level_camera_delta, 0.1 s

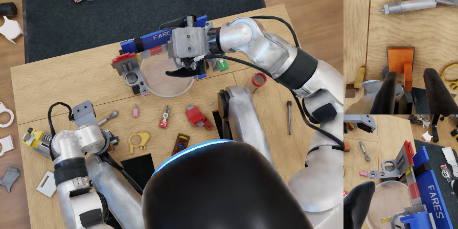R -7 516 258, -81 58 12, -11 -35 93, 85. L -179 733 82, 1 100 2, 89 -2 45, 32. Camera 942, 0 97 22, 100 0 0

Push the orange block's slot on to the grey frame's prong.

R500500500500500500501 L499506498499500501499
